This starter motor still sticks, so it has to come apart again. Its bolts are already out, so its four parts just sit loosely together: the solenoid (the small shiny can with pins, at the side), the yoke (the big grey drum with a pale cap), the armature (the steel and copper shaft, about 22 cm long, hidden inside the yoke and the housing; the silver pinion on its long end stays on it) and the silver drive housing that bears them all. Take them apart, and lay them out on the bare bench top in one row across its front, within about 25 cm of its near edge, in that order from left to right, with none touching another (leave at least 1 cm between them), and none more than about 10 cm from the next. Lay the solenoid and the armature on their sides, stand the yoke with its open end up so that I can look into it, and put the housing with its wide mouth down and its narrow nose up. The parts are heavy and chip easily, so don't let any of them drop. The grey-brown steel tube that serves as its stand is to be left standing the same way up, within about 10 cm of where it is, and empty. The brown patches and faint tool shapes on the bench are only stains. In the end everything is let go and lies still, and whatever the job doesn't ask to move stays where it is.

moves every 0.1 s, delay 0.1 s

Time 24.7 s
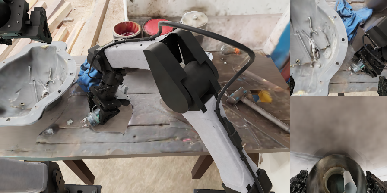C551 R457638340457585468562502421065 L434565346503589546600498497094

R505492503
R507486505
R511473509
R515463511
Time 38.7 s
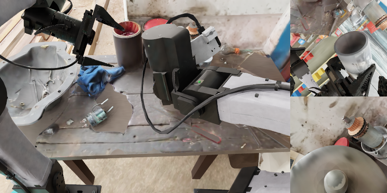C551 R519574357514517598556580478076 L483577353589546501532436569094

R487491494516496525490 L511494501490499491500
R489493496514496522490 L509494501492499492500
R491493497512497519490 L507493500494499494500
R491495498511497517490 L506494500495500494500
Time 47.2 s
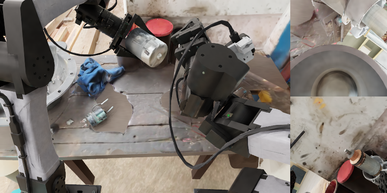C551 R534565350519495598563577491094 L501588367582555487555427541073

R516561518474498452500 L500497480528519496490
R516562518473498453500 L499500477528519497490
R516563518473498454500 L500496475531519497490
R516563519473498456500 L502486476534519496490
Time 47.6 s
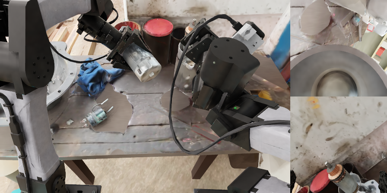C551 R543567355524496597582554481094 L498600364576563483565427519073

R516563520473498457500 L504480476536520494490
R516561520473498459500 L505481477536520494490
R512559517475497464500 L505486479535519495490
R508557514476496469500 L505491480534519496490
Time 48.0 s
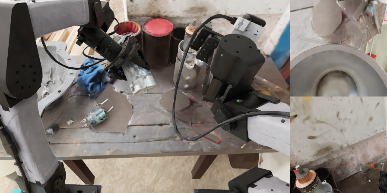C551 R551570361529498596593525472094 L496606357570570485569429490073

R501556509478496477500 L505493483534519497490
R497555506479496483500 L504493486535519497490
R495555503480496487500 L504492489536519497490
R495555503480496489500 L504491490536519497490
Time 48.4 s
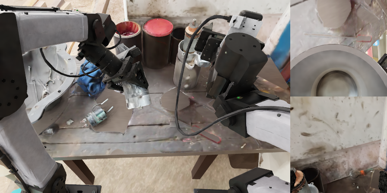C551 R553570363529497596595511471094 L494613349564576489569437464073

R496556503481497490500 L505490493536519497490
R496556502481497491500 L506490496536519497490
R498550501483498492500 L506490500536519498490
R499533500487498495500 L506489502537519498490
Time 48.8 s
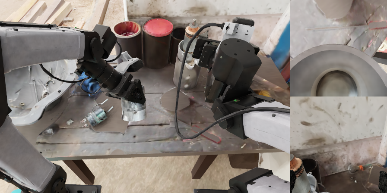C551 R552578363527503596596503473094 L493619343559581495563450441073

R500520500491499497500 L506488505537519498490
R500514500494500498500 L506487507538519498490
R501509499496500499500 L506485511538519498490
R501505499 L507483515539519498490
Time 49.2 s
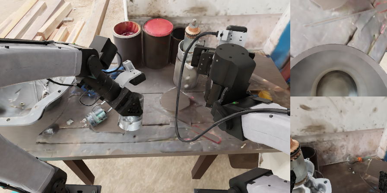C551 R552583363526509596597498474094 L491624339555584502553467422073

R501503499 L508485518536517498490
L509487520534514497490
L510490521528510495490
R501497500 L511490521524507494490
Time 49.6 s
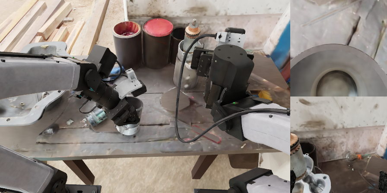C551 R552585363526511596597497474094 L490627337553584510542484411073

R500497500 L510494521520505495490
R500497500 L509495518517504496490
R500497500 L507498515514503497490
R500497500 L505501513512502498490
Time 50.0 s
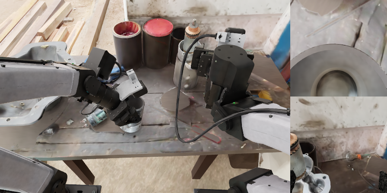C551 R552585363526511596597497474094 L492628340556581515538491408073

R500497500 L504503512510501498490
R500497500 L503506511509501499490
R500497500 L502508509508501500490
R500497500 L501510507507501500490
